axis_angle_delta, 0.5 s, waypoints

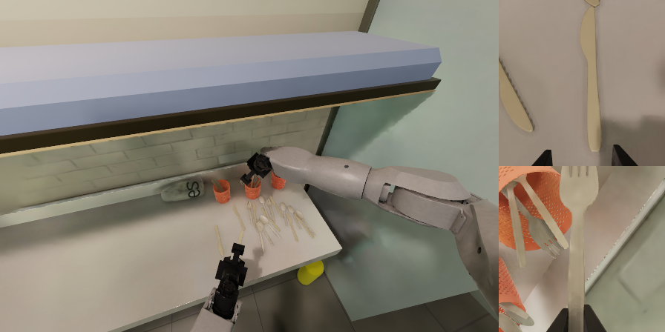R 760 28 243, 54 18 -82, 51 71 49, 9. L 401 120 86, 72 -3 -69, -21 -96 -17, 32. Base. Camera 157 61 849, 72 0 -70, 0 -100 0

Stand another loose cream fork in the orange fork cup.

right position: 2.1 -1.1 0.1; rotation: -0.76 -0.08 0.64 14.9; gripper: 0.3
left position: 0.0 -0.1 -1.6; gripper: 3.4
base: 0.0 0.0 0.0
